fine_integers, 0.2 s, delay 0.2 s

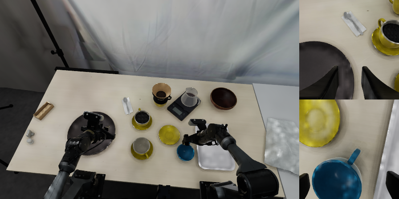R 225 -198 109, 10 26 -96, 18 -95 -24, 99. L 236 257 191, 72 -15 -67, -20 -98 0, 29. Camera -137 15 1023, 56 3 -83, 8 -100 2
22520,-19757,10901,-28683,-2355,-1779,9860,23626,25738,19077,27868,-2773,12302,2938

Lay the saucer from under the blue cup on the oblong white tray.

30073,-18771,8686,-25887,-151,-153,9980,23623,25739,19070,27870,-2775,12300,2974
